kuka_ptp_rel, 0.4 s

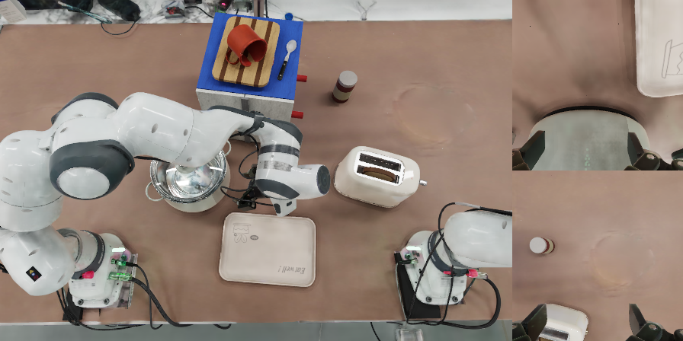R joints -7 -12 2 -95 1 88 -1, 506 -551 535, 7 -2 -100, -3 -100 2, 85. L joints -47 40 -35 -101 37 92 10, 202 81 87, 19 62 -76, -96 29 0, 85. Camera -89 23 1036, 35 0 -94, -1 -100 0

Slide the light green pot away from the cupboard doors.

L: PTP_REL {A1 0.03, A2 0.15, A3 -0.01, A4 0.09, A5 0.12, A6 0.00, A7 -0.03}
